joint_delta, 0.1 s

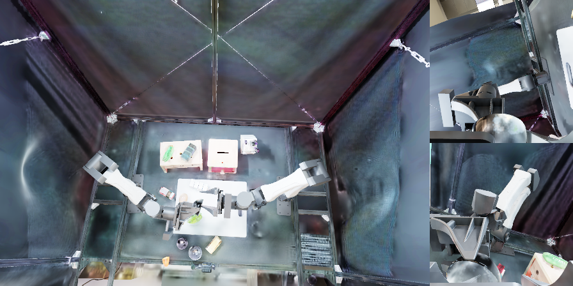R joints 24 74 38 36 23 -19, -64 28 219, 6 100 -1, 94 -5 32, 55. L joints -39 70 18 51 -28 109, -99 44 210, -13 -99 -1, 33 -3 -94, 70. Camera -277 -31 1345, 39 1 -92, 2 -100 0

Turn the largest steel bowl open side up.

R500500500500500500499 L500500500500500500490
